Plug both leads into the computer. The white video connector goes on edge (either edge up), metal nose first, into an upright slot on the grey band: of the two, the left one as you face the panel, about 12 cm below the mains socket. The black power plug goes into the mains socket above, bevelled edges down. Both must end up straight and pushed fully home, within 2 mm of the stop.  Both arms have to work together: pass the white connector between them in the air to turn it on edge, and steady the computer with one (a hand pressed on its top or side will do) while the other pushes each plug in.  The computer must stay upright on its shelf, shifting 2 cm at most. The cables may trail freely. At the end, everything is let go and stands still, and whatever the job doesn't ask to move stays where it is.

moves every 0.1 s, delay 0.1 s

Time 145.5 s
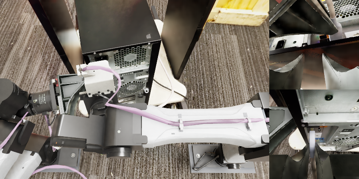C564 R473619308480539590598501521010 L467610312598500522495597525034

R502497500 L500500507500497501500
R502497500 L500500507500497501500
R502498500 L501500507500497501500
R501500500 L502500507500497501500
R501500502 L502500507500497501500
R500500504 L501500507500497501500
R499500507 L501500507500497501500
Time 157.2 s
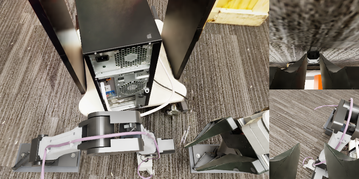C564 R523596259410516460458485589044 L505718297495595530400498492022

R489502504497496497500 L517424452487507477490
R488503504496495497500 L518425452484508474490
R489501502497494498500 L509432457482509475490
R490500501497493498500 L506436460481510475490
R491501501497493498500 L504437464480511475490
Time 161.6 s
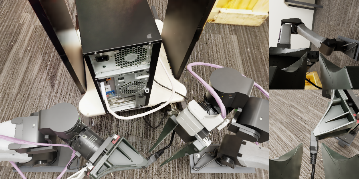C564 R507609261421509439439498579034 L500611257579509440480597487022

R496505502499504498500
R497504503499504499500
R499503502499503499500
R499503502499503499500
hold
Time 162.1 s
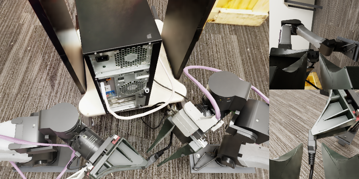C564 R505611261420509441440499580034 L500612257579509439480597487022

R500501502
hold
hold
hold
hold
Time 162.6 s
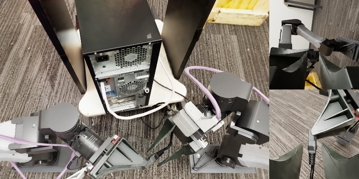C564 R506611261419509442441499581034 L500612257579509439480597487022

hold
hold
R500501500500500499466
R500501500500500499466
R500500500501500500485
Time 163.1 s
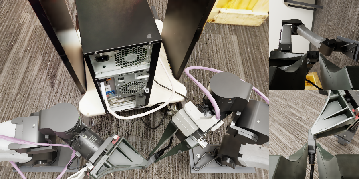C564 R506611261419509442442500581015 L500612257579509440480597487022

R500499500501500500485
R500499500500500500485
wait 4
L500499499500500500514
L500499500500500500512
L500499500500500500511
R498497500
R499497500
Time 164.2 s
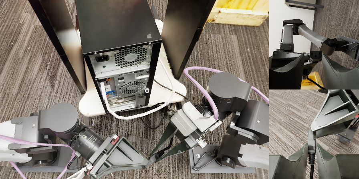C564 R506612261419510442442501582015 L500611257579508440481598489034

R499497500
R499497500
R499497500
R500497502499502500490 L489499504
R501496505498504500490 L479497509499499501500
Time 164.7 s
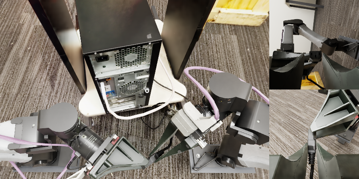C564 R505611261419510443442501582015 L500611258580509441481597488034

R504491512493512499490 L467493510499499498500
R506487519489519498490 L461493506500500496500
R506486524485524497490 L462498501500500496500
R504488525481526496490 L467505499500500498500
R498489525478526497490 L474513502499498500500
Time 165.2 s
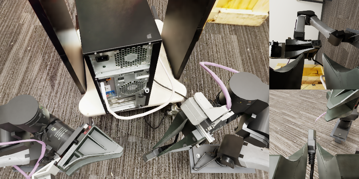C564 R508604265410503457458509590015 L484602262585501447492599489034

R493491527476527497490 L478516505498496501500
R488491527474526498490 L483515509498494502500
R485490526473525500490 L486514512498492502500
R482489524472524501490 L490511516497491503500
R480491525471524501490 L491507517498490502500
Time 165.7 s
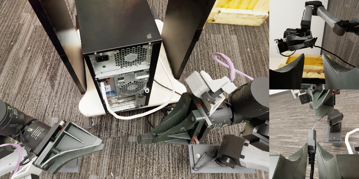C564 R503597272401493484483534592015 L476602268591498459498600491034

R479493527471524502490 L492504518497490502500
R480491529472525503490 L492498516498490501500
R482490530472525505490 L492495515499490500500
R484489531473525506490 L492494514499490500500
R486488531473525507490 L492494514499490500500
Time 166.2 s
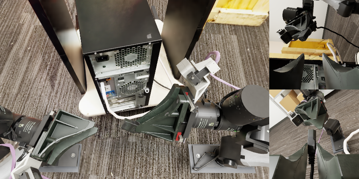C564 R496594278401489509501560580015 L473600276597498476500600491034

R488487531474525507490 L492495514499490500500
R490484530474525509490 L492495514499491500500
R491478530475525511490 L492496514498491500500
R493476529476526513490 L493496514498491501500
R494477528476526514490 L494496514498492501500
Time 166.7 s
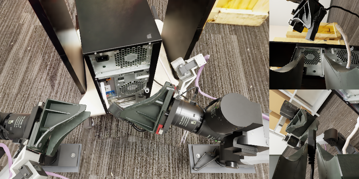C564 R488594287409492540516584552015 L469596284600497496503600494034

R495480528476526514490 L494495518499491500500
R495481528477526514490 L495497523498490501500
R497481528477525516490 L496497527497491501500
R499479528478525518490 L496496530498491501500
R500482529479525520490 L496495537498490502500
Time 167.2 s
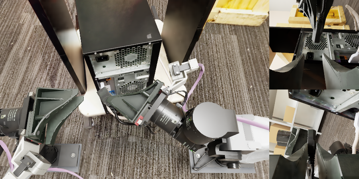C564 R483594295425498566518596522015 L465592293599496513505600498034

R499483530480525520490 L496493542499491502500
R501485529484521518490 L497492545500492502500
R502485526488516516490 L499495544501494502500
R504485521493511512490 L501498534501497502500
R504484518496507509490 L501500527
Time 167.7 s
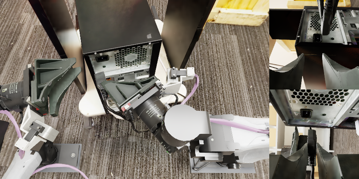C564 R480594302440501580507600503015 L464587309597497524503600499034

R505484515498505507490 L501501516
R505485511499504506490 L501502508
R504486507499503505490 L500502503
R503486507499503504490 L500502502
R503487507500503504490 L500502502
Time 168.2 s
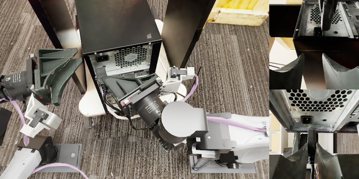C564 R481593304443501582503600501015 L464587314597498526503600499034

R503487507500502504490 L501502502
R503491506500502503490 L501502502
R502493503 L501502502
R501495501
R501497501
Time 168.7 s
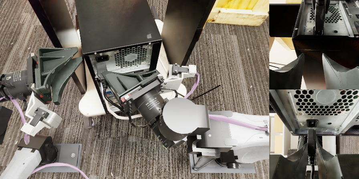C564 R481590306445500583500600501015 L464587314597498525502600499034

R501498500
hold
hold
hold
hold
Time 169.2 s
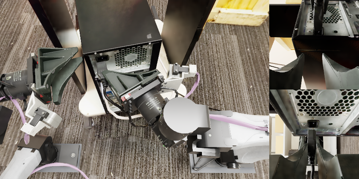C564 R481590306445499583500600501015 L465587314597498525502600499034

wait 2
L501501500
L503501500
R501500502 L504501501
R502500504 L505501501
R502501506500499501490 L504501503
R502501505 L503500503
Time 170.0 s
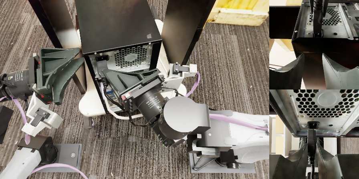C564 R482590307446499584499600501015 L466587314597498524502600499034

R501502504 L502500503
R499504502500497500490 L502500502
R498505502500497500490 L502500502
R497506501500497499490 L503499502
R497508501500497498490 L503500502
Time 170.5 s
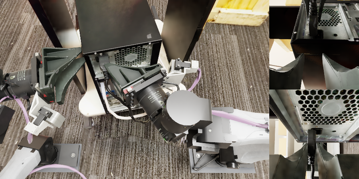C564 R482588309447498584497600501015 L467588314597498524502600499034

R498508502500497498490 L503499502
R498508502 L503499502
R498508502 L502500502
R499508502 L502500502
R500508502 L503500502
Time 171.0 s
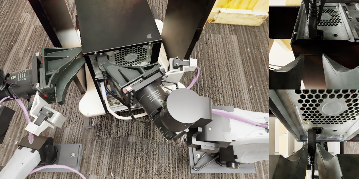C564 R482588309444497583496600501015 L467588314597498524502600499034

R500508502 L503500502
R500508502 L502500502
R500508502 L502500502
R500508502 L503500502
R501508502 L503500502
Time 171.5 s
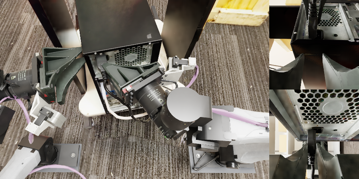C564 R481588309443497582496600501015 L467588314597498524502600499034

R501508502 L502500502
R501507502 L502500502
R501505502 L503500502
R501504502 L503500502
R501503502 L502500502
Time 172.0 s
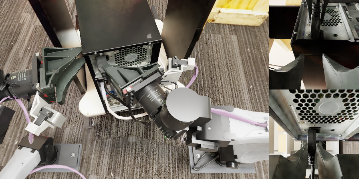C564 R481590309442498582497600500015 L467588314597498525502600499034

R501503502 L502500502
R501502502 L503500502
R501502502 L503500502
R501502502 L503500502
R501502502 L502500502
R501501502 L502500502
R501501502 L503500502
L503500502
L502500502
R499498498 L502500502
R499498498 L503500502
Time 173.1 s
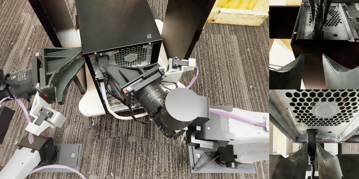C564 R482590310444499583498600500015 L467588314597498525502600499034

R499498498 L503500502
R499498498 L502500502
R499498498 L502500502
R499499500 L502500502
R499499501 L503500502
R498499504 L502500502
R498499507 L502500502
R497499510 L503500502
R497499512 L503500502
R496498512 L502500502
R496498514 L502500502
